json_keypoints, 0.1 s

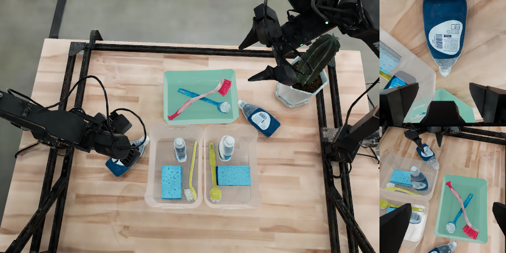R 120 -100 364, -16 66 -73, 97 24 0, 79. L -16 217 100, 21 -36 -91, 67 73 -14, 79. Camera -221 19 939, 30 1 -95, 5 -100 0
{"right": {"points": [138.8, -179.7, 451.9, 71.5, -112.1, 363.8, 167.8, -88.5, 364.2]}, "left": {"points": [-41.1, 260.2, 208.6, 16.8, 252.8, 92.7, -49.5, 180.5, 106.5]}}

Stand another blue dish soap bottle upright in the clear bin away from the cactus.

{"right": {"points": [138.9, -179.6, 451.9, 71.5, -112.0, 363.8, 168.1, -88.5, 364.0]}, "left": {"points": [-68.2, 284.1, 188.5, -3.7, 272.7, 76.3, -70.6, 200.1, 89.5]}}
